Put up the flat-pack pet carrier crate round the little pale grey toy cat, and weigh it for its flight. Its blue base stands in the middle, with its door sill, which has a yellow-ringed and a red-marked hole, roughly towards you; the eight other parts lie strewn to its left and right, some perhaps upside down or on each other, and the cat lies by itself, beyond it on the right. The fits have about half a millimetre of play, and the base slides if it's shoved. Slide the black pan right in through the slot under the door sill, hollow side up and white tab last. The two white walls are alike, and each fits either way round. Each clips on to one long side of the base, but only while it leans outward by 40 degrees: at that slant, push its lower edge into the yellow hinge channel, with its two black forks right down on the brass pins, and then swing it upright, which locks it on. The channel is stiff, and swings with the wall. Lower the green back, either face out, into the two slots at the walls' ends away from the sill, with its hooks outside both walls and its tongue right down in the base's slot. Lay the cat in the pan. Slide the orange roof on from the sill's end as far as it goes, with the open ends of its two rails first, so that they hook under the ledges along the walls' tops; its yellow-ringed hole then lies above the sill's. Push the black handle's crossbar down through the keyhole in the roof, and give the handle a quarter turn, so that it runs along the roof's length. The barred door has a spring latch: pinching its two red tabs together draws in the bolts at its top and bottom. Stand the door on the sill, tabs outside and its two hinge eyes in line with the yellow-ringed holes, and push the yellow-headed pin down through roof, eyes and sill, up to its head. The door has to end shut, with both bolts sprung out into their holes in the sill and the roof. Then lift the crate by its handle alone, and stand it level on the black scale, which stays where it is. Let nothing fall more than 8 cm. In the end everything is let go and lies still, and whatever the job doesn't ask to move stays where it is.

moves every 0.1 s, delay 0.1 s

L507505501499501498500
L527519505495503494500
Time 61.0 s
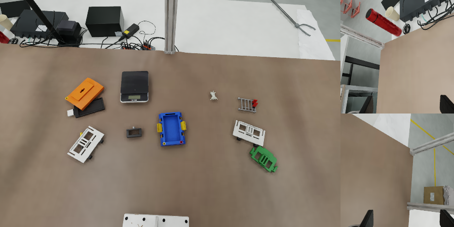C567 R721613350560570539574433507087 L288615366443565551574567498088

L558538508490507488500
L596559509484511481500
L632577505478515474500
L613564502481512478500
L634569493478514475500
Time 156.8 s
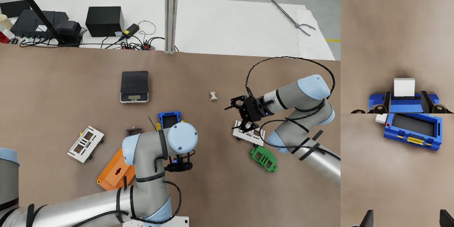C567 R572657309447585501472482594087 L513671279498600508401500488044

R501500502
hold
hold
hold
R501500501499501500500
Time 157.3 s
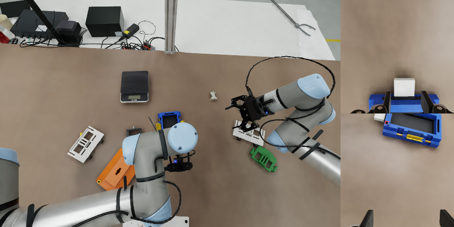C567 R573657309448586501473483595087 L513671279498600508401500488044

R504503502497504499500
R508507503493508496500
R514513505488514493500
R520518506482520490500
R526522507478527487500
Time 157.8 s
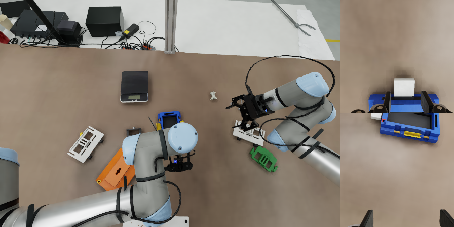C567 R575658310451587499479489597087 L513671279498600508401499488044

R531525507473533485500
R536526507470538482500
R540526505467543480500
R543524503465547478500
R545521500464550476500
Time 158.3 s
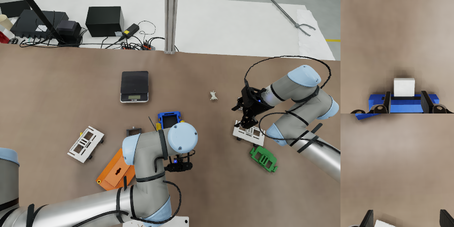C567 R584666312464593489514517598087 L513671279498600508401499488044

R545518497464553475500
R545513494464555474500
R543509492464557473500
R541505490465557472500
R537501488466557472500
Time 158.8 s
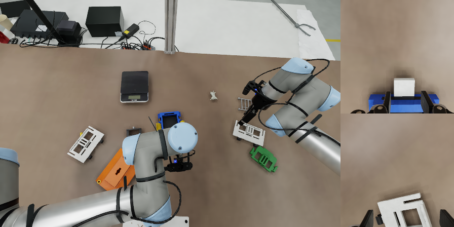C567 R597670312477592470568538563087 L513671279498600508401499488044

R534497487467555472500
R529494487469552473500
R525492487471549474500
R521490488474545476500
R517490490477540478500
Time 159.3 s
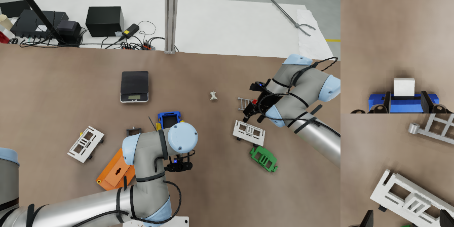C567 R607669308480585451597524504087 L513671279498600508401499488044

R513490491481534481500
R510492493485527485500
R507494495489519489500
R505497497493512493500
R503498498496507496500
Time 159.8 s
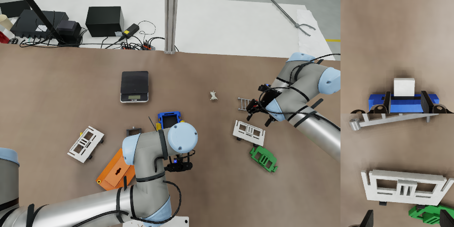C567 R611667306478579442595504468087 L513671279498600508401499488044

R502500499498504498500
hold
hold
hold
hold
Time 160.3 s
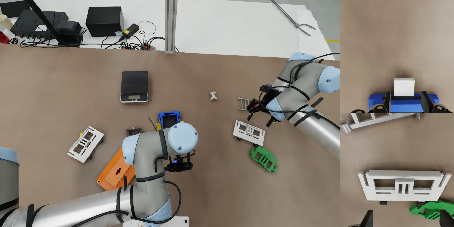C567 R611666305477578441593500464087 L513671279498600508401499488044

R501507500500501500460
R500513500500501500460
R500518500500501500460
R500517499
R499519499500501500465
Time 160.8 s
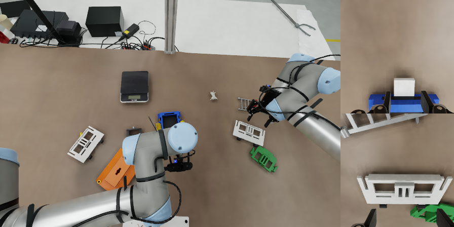C567 R611668306477578442593500463073 L513671279498600508401499488044

R499520499500501500481
R498522500
R498518499
R497516497
R496514495
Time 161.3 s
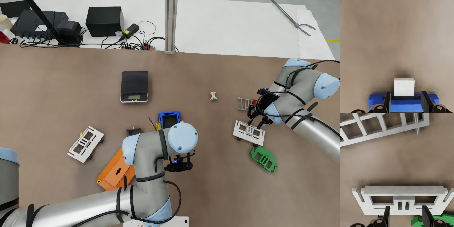C567 R612674306476578442592500462046 L513671279498600508401499488044

R495513493
R495513491
R496511491
R497509492
R498507494
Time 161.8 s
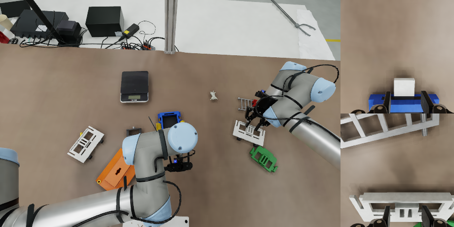C567 R610677304476578442592500462046 L513671279498600508401499488044

R498506495
R499505496499500500460
R499504497499500500460
R500503497499500500460
R499502498
